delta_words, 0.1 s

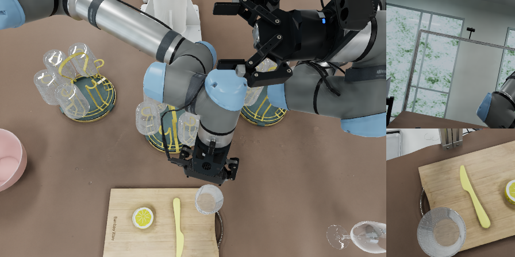R 73 656 147, -4 94 -34, -96 6 26, 83. L 49 274 272, -100 0 -6, -5 -20 98, 88. Camera 815, 6 91 41, 100 -7 0

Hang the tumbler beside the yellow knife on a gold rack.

R left 3 down 4 near 5 tipaway 0 close 40 L right 0
